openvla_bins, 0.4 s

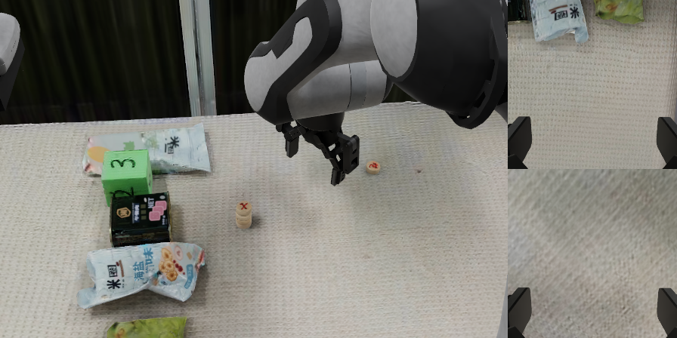R 97 -6 1020, 0 69 72, 73 49 -48, 85. L -294 10 671, 1 68 73, 6 73 -68, 85. Camera 800, 0 -70 -72

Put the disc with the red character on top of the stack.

167 118 149 128 128 128 255 128 128 128 128 128 128 255
